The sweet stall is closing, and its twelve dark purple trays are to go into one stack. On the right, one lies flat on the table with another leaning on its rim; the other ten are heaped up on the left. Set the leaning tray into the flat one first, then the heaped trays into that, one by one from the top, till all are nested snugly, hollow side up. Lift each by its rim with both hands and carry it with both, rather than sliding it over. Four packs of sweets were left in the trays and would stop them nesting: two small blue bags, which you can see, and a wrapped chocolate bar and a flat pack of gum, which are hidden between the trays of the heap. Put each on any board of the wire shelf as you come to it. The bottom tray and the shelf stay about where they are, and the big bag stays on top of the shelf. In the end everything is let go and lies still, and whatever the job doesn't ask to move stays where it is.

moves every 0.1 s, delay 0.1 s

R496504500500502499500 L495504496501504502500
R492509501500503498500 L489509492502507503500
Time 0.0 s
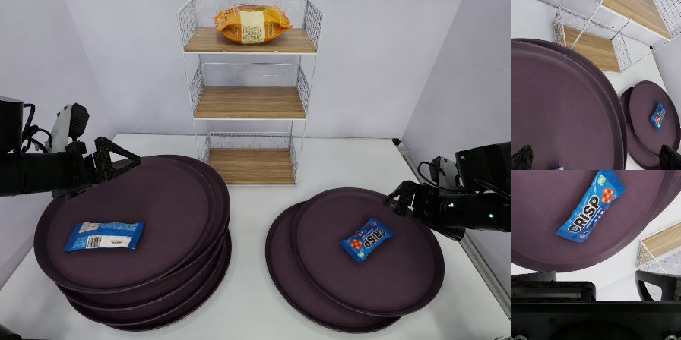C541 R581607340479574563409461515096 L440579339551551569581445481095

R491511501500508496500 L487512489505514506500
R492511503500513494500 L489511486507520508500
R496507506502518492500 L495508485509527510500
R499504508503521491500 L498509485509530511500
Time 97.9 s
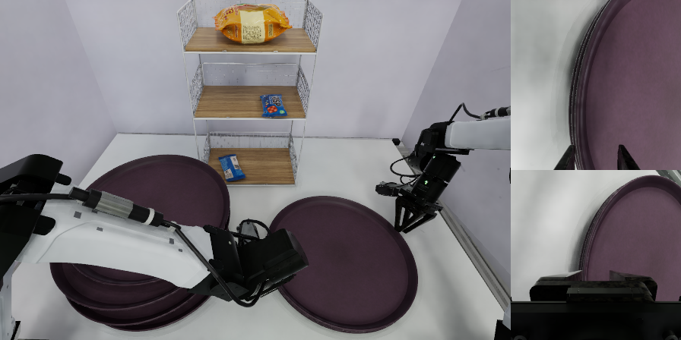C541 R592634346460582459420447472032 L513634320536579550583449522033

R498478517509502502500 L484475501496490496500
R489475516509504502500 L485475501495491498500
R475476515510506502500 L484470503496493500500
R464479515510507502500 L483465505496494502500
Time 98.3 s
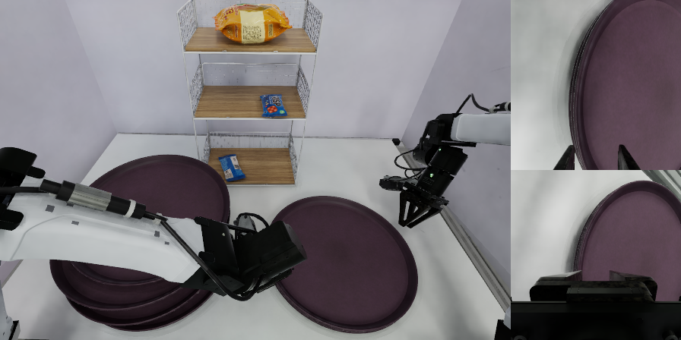C541 R592628346460583460419448473032 L511629319535579550584450521033

R464486515509507503500 L482469505496494501500
R460491513508508505500 L476465508495496504500
R458496513506510505500 L468463511494498507500
R461499514506510505500 L466465513494498507500
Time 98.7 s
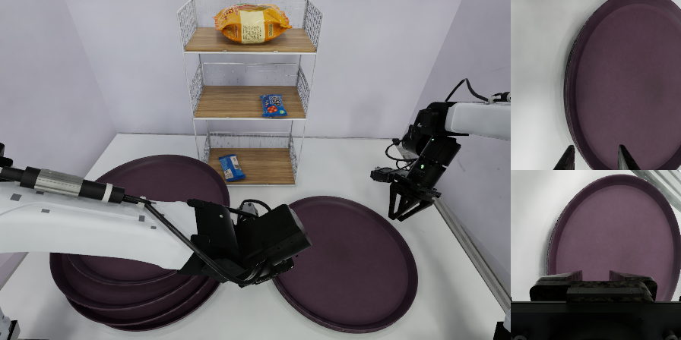C541 R582621345461585463417451474032 L510620319533581548588456514033

R457498517508509506500 L459463516494499506500
R457497518509510506500 L454466514494500506500
R456497518509510507500 L450467514493501507500
R465498519509509507500 L460475511493498504500
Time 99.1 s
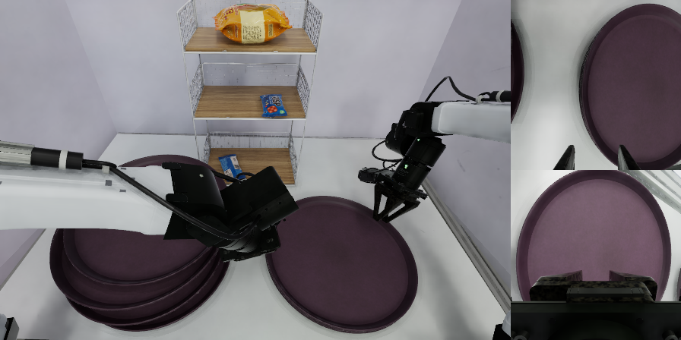C541 R572619343461585464415452478032 L503611323530585544593465506033

R464498519509508507500 L459477510493497502500
R462498519509509507500 L455482509493497501500
R456497519509509508500 L448482512492498501500
R450496517509509508500 L442484514492497500495
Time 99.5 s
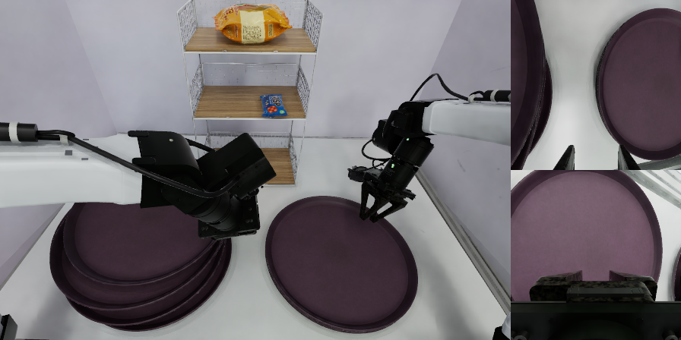C541 R563618342461586467414453482032 L494603327529587539595470498033

R450495518509509509500 L439491512492497500495
R450495519509510509500 L439499508491497501500
R461496520508509509500 L454505502491496500500
R461495520508509509500 L456506503491495499500
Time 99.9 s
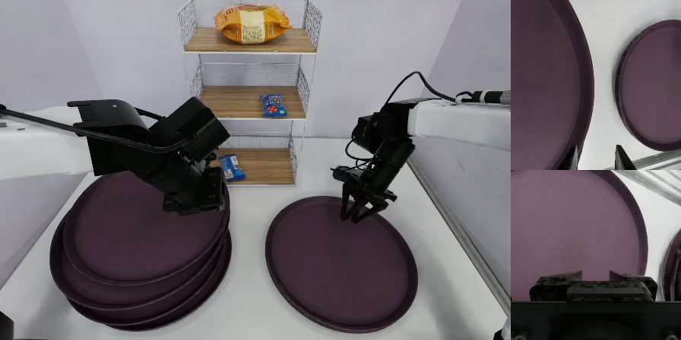C541 R552617340460587470412454485032 L480597333530588536595471493029

R459494520508508510500 L454508503491495498500
R452493519509508510500 L446508506491494498500
R458492519509506510500 L455506503492493497500
R456490521509507511500 L457505501493494496500
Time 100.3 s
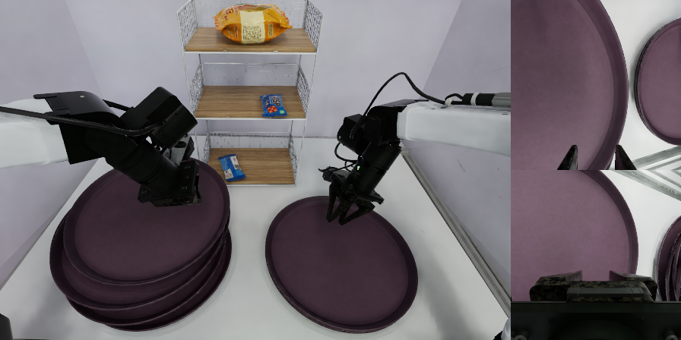C541 R544617338460587472411455490032 L468597336530590533595472490029

R455487523510508511500 L458508500492495496500
R449485523510509512500 L449512503491494496500
R454485524511506512500 L458510502492492496500
R452483525511506512505 L460510499492493495500
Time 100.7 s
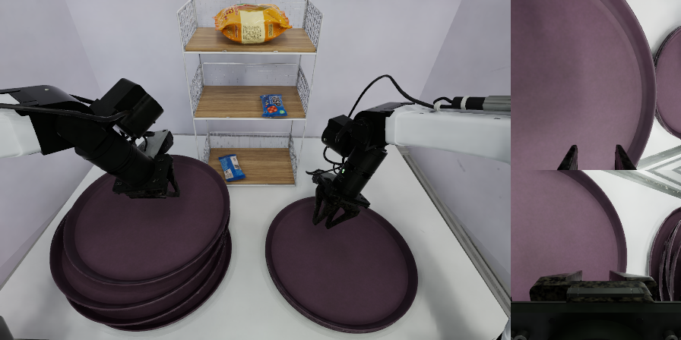C541 R535616336459587473410456494032 L456597340531590531595472487029

R451482527511507512505 L461511497491495495500
R445482525511508512500 L453513500490494494500
R453486525510506511500 L462511498491492495500
R452489525509506510500 L464512495491494494500
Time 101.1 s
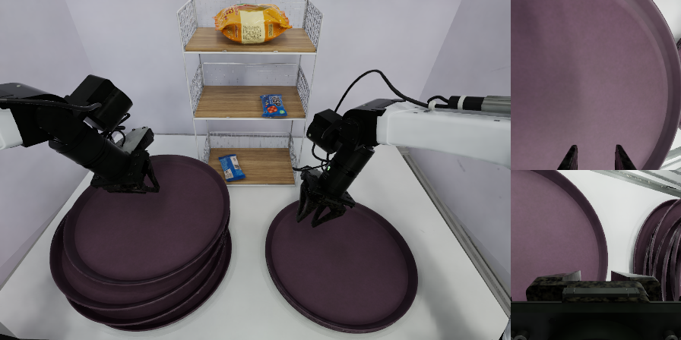C541 R526613335457587477411455498037 L444598344532590530594471486029

R452490527509507509500 L465511494491495494500
R446491526509508509500 L457512496491494493500
R441493523509507509500 L451512498491493493500
R440493522508508509500 L454514496490495492500
